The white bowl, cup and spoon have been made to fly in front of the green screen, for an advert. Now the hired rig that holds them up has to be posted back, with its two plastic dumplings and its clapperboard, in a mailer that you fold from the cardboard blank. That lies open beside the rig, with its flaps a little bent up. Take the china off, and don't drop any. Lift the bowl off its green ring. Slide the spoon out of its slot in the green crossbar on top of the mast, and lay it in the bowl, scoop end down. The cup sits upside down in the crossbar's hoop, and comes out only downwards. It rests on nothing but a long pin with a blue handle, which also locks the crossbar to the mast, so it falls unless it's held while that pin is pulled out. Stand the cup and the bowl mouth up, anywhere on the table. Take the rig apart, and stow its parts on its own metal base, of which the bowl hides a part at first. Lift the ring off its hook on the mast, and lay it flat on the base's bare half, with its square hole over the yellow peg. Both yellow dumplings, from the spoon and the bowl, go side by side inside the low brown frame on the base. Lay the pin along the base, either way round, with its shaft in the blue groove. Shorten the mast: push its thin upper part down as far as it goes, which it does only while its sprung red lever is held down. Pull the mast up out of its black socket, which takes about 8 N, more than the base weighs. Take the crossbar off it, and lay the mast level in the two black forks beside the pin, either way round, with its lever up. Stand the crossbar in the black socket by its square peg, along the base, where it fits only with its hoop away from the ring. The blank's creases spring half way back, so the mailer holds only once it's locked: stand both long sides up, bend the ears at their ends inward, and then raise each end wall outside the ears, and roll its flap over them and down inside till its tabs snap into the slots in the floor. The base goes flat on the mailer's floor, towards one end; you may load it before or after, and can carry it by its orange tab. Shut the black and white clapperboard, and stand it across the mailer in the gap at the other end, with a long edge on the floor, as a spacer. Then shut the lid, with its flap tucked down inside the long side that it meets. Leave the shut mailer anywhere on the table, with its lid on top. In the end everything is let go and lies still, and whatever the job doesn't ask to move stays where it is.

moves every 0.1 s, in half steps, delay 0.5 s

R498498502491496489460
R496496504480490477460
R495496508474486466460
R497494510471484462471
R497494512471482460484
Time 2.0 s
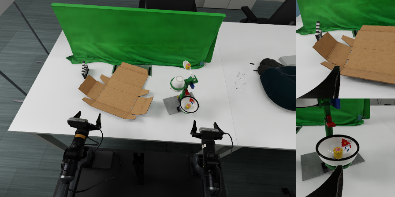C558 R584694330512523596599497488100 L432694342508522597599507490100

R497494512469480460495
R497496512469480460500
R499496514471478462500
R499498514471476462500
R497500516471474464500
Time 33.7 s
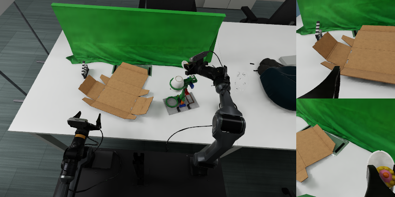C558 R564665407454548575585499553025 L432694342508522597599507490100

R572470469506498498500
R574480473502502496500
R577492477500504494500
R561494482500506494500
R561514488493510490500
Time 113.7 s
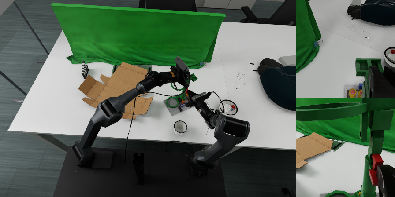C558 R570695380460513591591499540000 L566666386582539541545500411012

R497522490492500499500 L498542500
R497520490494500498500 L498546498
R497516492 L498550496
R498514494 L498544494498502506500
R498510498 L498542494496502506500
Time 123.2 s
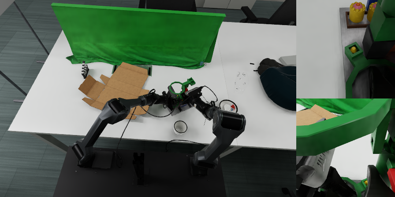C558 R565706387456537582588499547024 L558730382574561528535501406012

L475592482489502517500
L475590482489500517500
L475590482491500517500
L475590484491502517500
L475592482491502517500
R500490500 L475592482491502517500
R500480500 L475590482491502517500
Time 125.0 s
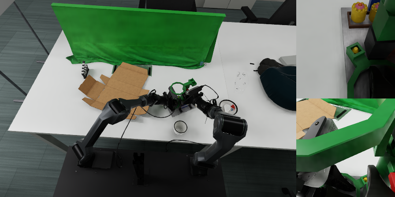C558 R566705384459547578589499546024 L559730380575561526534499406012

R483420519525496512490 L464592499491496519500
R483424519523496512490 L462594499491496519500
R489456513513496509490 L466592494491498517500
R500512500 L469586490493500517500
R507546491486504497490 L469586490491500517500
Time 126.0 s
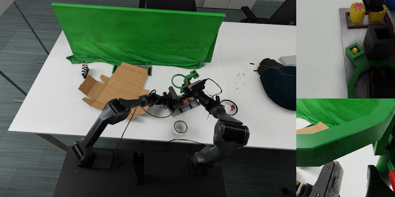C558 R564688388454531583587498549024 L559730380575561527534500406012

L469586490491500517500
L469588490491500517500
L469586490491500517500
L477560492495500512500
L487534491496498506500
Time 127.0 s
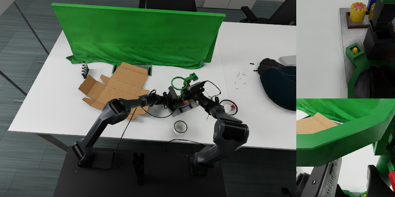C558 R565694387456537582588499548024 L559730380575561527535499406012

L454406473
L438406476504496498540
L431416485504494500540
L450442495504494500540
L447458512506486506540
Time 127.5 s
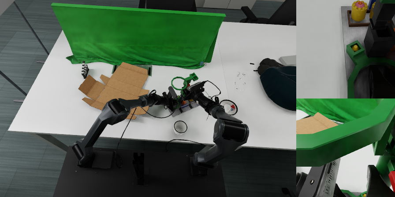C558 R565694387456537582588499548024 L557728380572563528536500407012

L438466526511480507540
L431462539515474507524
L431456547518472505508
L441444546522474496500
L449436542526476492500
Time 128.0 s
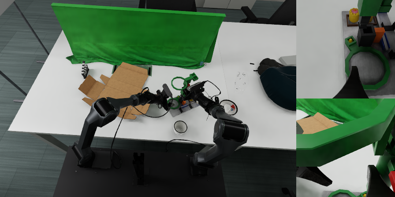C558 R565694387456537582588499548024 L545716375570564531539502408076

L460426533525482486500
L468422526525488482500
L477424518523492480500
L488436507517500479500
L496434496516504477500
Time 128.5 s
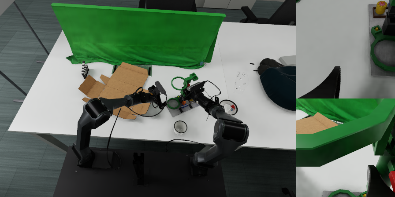C558 R565694387456537582588499548024 L532711382560563549553514416099

L501428482512510473500
L504422472512514471500
L511424457506520470500
L514430443502526472500
L520432438498528474500
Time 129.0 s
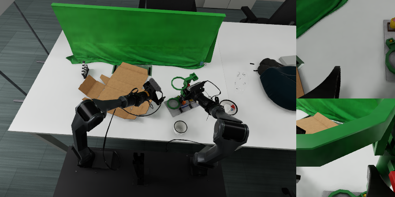C558 R565694387456537582588499548024 L527702385563551559558519421099

L524432440496528476500
L535420455498522478500
L542408471500518478500
L556384496504512478500
L567362511508508475500
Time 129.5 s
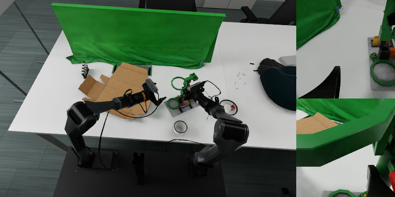C558 R565694387456537582588499548024 L529692376577539551550512414099

L549394511507504483500
L524446506503500492500
L508486503
L504494504
L504492504
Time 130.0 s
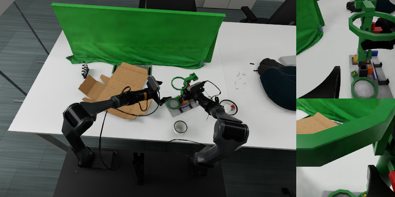C558 R565694387456537582588499548024 L538675373587527541541506409099

L502488504
L502488502
L502490502
L502494500
hold
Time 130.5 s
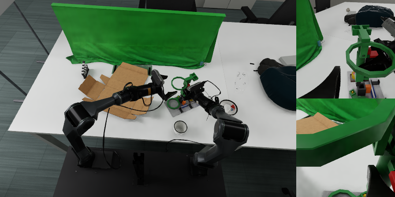C558 R565694387456537582588499548024 L540670373588525541541506409099

hold
hold
hold
L515506507
L529510512500500498500
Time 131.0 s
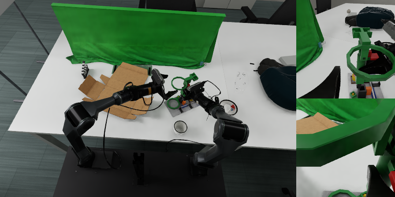C558 R565694387456537582588499548024 L541669374588524542542506409099

L537516515500498496500
L535518514
L529514512
L517508509
L515506507
L512506505500498498500
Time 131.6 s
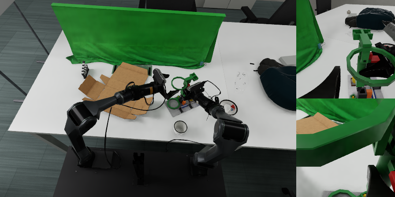C558 R565694387456537582588499548024 L545670375588523542542505409099

L516506505
L516508505
L517506507
L513506507500500498500
L508504503
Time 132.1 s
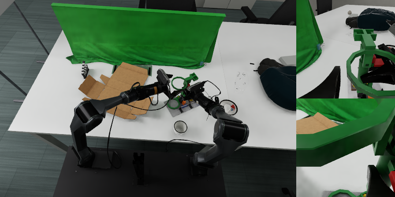C558 R565694387456537582588499548024 L549672377588522543543505410099

L504502502
hold
hold
hold
hold
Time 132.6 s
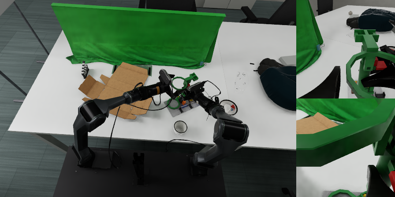C558 R565694387456537582588499548024 L551673378587522544544504410099

L502498498500502498492
L502498498500502498492
L502498498500502498485
L500498498500500500485
L500500500500500500485
L498500500500500500485
L500500500500500500492
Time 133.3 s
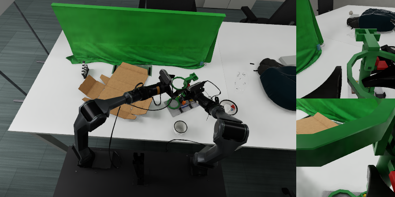C558 R565694387456537582588499548024 L552673378587521544544504410092

L500500500500500500492
L498486500500500500492
L498474498
L498462498
L496450498
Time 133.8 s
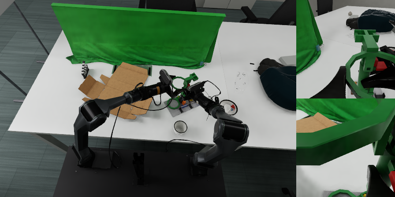C558 R565694387456537582588500548024 L552673378588521543543504410086

L496454498
L496458496
L469468484
L444476470
L435480464
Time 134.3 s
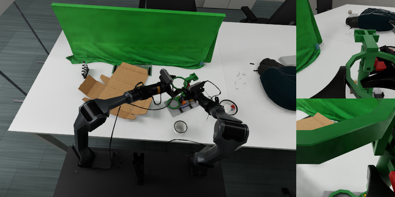C558 R565694387456537582588500548024 L552672378587523543543503410086

R526496504500514498490 L429492463502498500490
R549492511498528498490 L425498461504498500490
R557492510498532498490 L436500466
R565494508496536498490 L445516464508498501490
R568496503494536498490 L453532459510498503490
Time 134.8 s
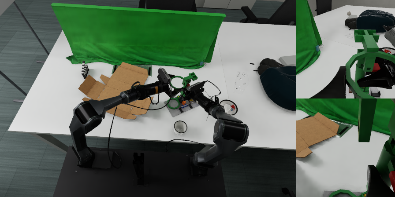C558 R564694387456537582588500548024 L547668374588522542543504410086

R566496503494536498490 L459540461512498503490
R566498499492536501490 L467548458514498503490
R566500497492534503490 L471550456516500503490
R564502494490534503490 L473554454518500505490
R550500495492526503490 L480534467514498503490
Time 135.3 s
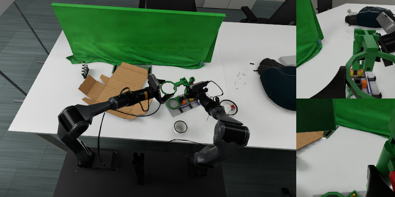C558 R573693389471539587595500532024 L534672367587524544544507410086

R550500493492526503490 L480534467514498501490
R551500490492528503490 L477542463516498503490
R557500490490534505490 L475556456516498505490
R546498493492526505490 L482544469512498503490
R543500491492524505490 L480550471512498505490
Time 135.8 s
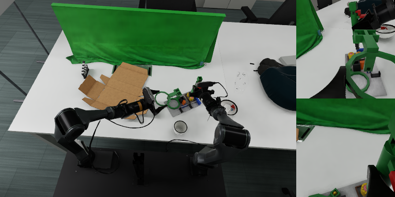C558 R583693388489543589599502512024 L528686358585525546542518411086

R543498489492526507490 L478556465512498505490
R551500486491530509490 L475568458517498507490
R541496491492524507490 L480550469512498505490
R545502485489528509490 L487524485508498501490
R549508479485534513490 L492506497
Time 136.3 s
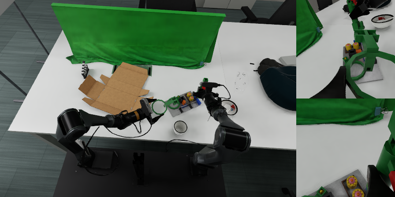C558 R591695386501549587600504496024 L525694351584523548542527413086

R552516470481540519490 L494502498
R550520466477542522490 L494504498
R540522465476540524490 L494506498
R532524464474538526490 L494506498
R518528465474534530490 L496504498
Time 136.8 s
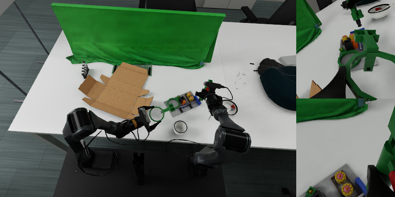C558 R598698383513557581597508479024 L522703345584522550541534416086

R508532465472532530490
R498536466470528532490
R490538469468526534490
R480536471471524538490
R472534474471520540490
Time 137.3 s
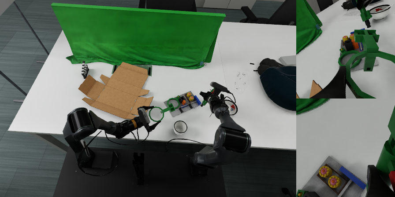C558 R604703376522572566586518452024 L521703345584522550542535416086

R462530477471516540490
R455528481471514542490
R449522486471512542490
R445518488471510544490
R439512492471508546490
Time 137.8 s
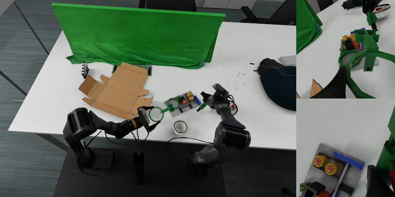C558 R601710370513587547571525434024 L521703345584522550542535416086

R437508494473506548490
R434502499475504548490
R432496501475502548490
R432492505477500548490
R436490506477498548490
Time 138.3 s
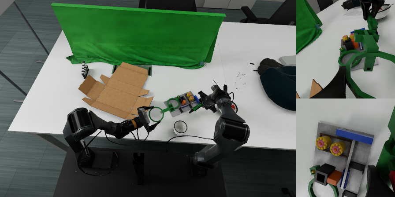C558 R591714369490595531557531424024 L521703345584522550542535416086

R456494501482496533490
R466504500480498523490
R472514500475498518490
R476514498479498513490
R479518493478500508490
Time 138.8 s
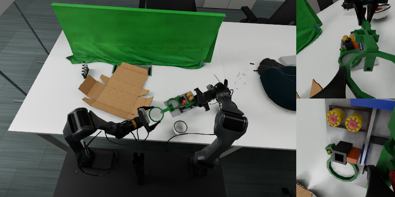C558 R579713371462591519544536418024 L521703345584522550542535416086

R485518491480500503490
R489520491480500501490
R493520490480500499490
R495520488482498499490
R495518488482498497490
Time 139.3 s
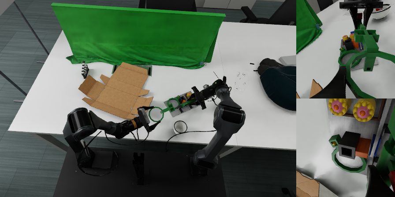C558 R575716372453588510542532415024 L521703345584522550542535416086

R495518488482498497490
R495514488484500499490
R495508488488500501490
R495502488490498503490
R495500488492498503490
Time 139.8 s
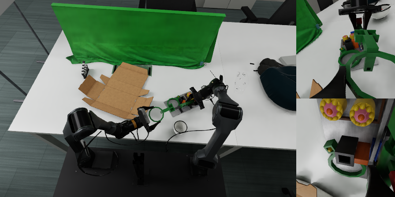C558 R574720373455589503542524412024 L521703345584522550542535416086

R495500488492498503490
R495500488492498503490
R495500490494498502490
R496500494
R498500496
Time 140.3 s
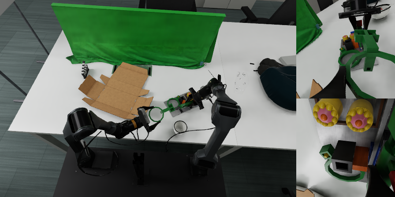C558 R574721373456590500542520412024 L521703345584522550542535416086

hold
hold
hold
R500506498498502500490
R498512496
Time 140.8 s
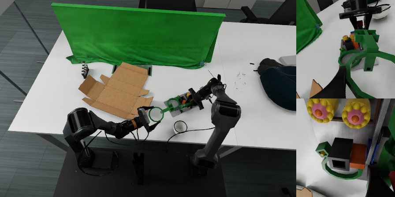C558 R573721371455589497543518411024 L521703345584522550542535416086

R498512494
R497516492
R497520492498502498490
R498518494
R498514498
R500510498
R502508498
R502508498
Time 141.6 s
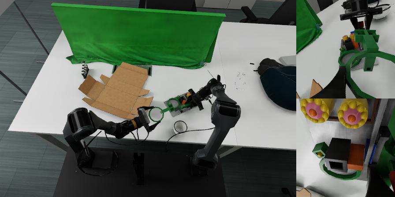C558 R573723370455589496542517411024 L521703345584522550542535416086

R500508498
R500506500
hold
hold
hold
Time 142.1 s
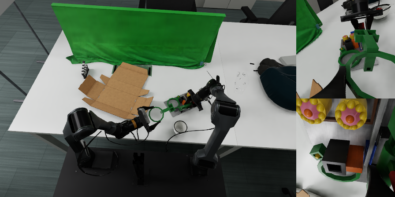C558 R573723370455589495542516411024 L521703345584522550542535416086

hold
R500500498
R502500496
R502500496
R502498496
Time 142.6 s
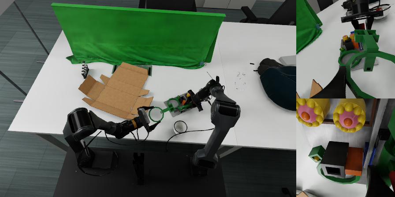C558 R573724370456590496542516411024 L521703345584522550542535416086

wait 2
R502496502
R502496502
R502504502500500498490
R502510502496500496490
R502514502494500496490
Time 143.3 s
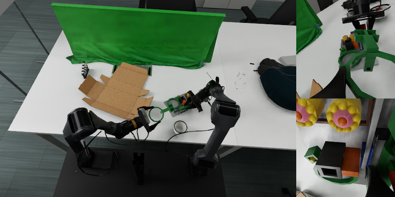C558 R573725369456590495542515410024 L521703345584522550542535416086

R502518502492502497490
R502518502492500495490
R502520502490500495490
R502516502492500497490
R502512500
R502512500
R502512500
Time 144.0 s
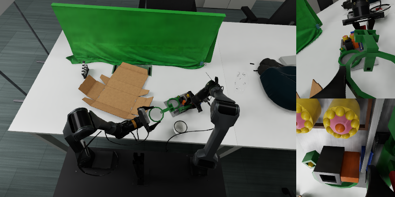C558 R573727369457590493541512410024 L521703345584522550542535416086

R502512500
R502512500
R502512500
R502510500
R502510498
R502510498
R502510498498500498514
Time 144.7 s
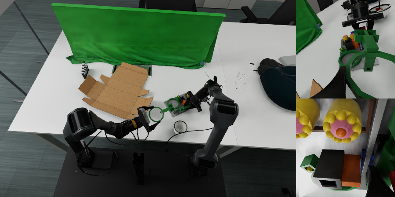C558 R573727369458590491541510409024 L521703345584522550542535416086

R502510498498500498508
R502510498498500498506
R500500500500500500500
hold
hold
hold
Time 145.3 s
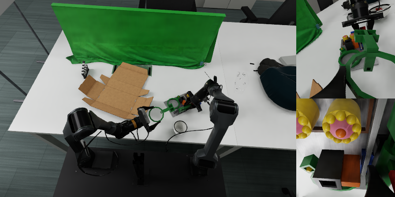C558 R573727368458590489541509409033 L521703345584522550542535416086

R510480503508500503500
R520458505515500507500
R526440506521500509500
R528426506525500510500
R492420497520498505500
R457420485514496497500
R424420471511496491500
R405422460509498489500
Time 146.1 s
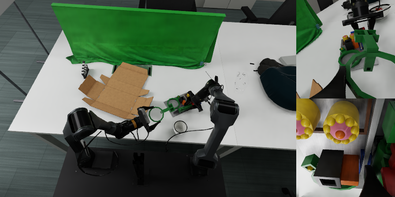C558 R575724370457590494541514410032 L521703345584522550542535416086

R402426453509500487507
R406428450513504487507
R420436449515504489500
R432442451516504493500
R443450454514504495500
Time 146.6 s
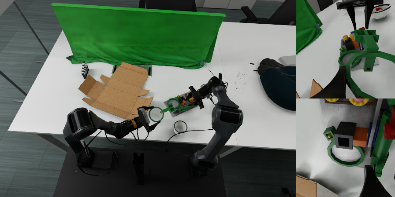C558 R567710368459591503543522412032 L521703345584522550542535416086

R451456455514504497500
R459460459512504499500
R465466462512504501500
R472470470510504501500
R480476475508502501500
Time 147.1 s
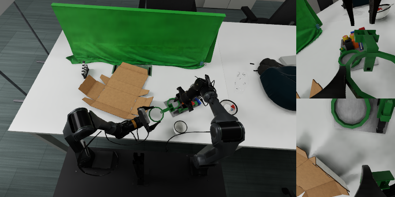C558 R550698358466593510544526414038 L521703345584522550542535416086

R485490485506502502500
R489502491506500502500
R490508497
R490508499
R490506499
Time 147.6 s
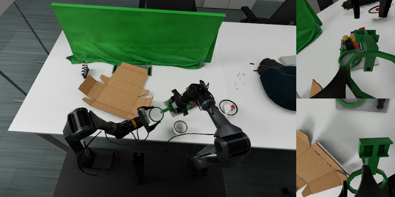C558 R542692351467593516542530415038 L521703345584522550542535416086

R492508499
R494508498
R496504498
hold
hold
